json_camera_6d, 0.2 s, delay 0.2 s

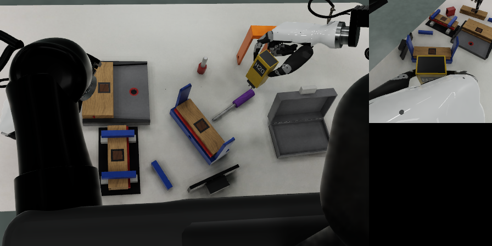R 175 -123 832, -67 67 32, -63 -74 23, 39, tips -36 116 223, -30 171 204, -40 120 159, -60 125 150, -80 130 142. L -355 -17 887, -10 2 100, -98 17 -10, 70, tips 35 101 226, 27 186 205, 41 123 159, 61 128 151, 82 134 144. Camera 879, 14 -40 -91
{"right": {"position": [0.175, -0.123, 0.832], "rotation": [-0.385, 0.047, -0.922, -0.630, -0.743, 0.226], "gripper": 0.039, "thumb": [-0.036, 0.116, 0.223], "index": [-0.030, 0.171, 0.204], "middle": [-0.040, 0.120, 0.159], "ring": [-0.060, 0.125, 0.150], "little": [-0.080, 0.130, 0.142]}, "left": {"position": [-0.355, -0.017, 0.887], "rotation": [0.168, 0.986, -0.001, -0.981, 0.167, -0.100], "gripper": 0.070, "thumb": [0.035, 0.101, 0.226], "index": [0.027, 0.186, 0.205], "middle": [0.041, 0.123, 0.159], "ring": [0.061, 0.128, 0.151], "little": [0.082, 0.134, 0.144]}}

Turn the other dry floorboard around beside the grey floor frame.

{"right": {"position": [0.175, -0.123, 0.832], "rotation": [-0.385, 0.046, -0.922, -0.631, -0.742, 0.227], "gripper": 0.000, "thumb": [-0.036, 0.116, 0.223], "index": [-0.030, 0.170, 0.204], "middle": [-0.040, 0.120, 0.159], "ring": [-0.060, 0.125, 0.150], "little": [-0.080, 0.130, 0.142]}, "left": {"position": [-0.346, -0.029, 0.874], "rotation": [0.152, 0.988, 0.002, -0.984, 0.151, -0.090], "gripper": 0.075, "thumb": [0.035, 0.102, 0.226], "index": [0.027, 0.185, 0.205], "middle": [0.041, 0.123, 0.159], "ring": [0.061, 0.128, 0.151], "little": [0.082, 0.134, 0.144]}}
